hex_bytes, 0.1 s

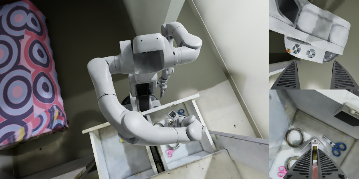R 277 956 -27, 0 100 0, 71 0 71, 13. L 249 1323 273, -9 92 -39, -43 31 84, 119. Base. Camera 1055, 0 97 23, 100 0 0

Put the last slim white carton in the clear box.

800800800800800800FFF800800800800800800030800800800
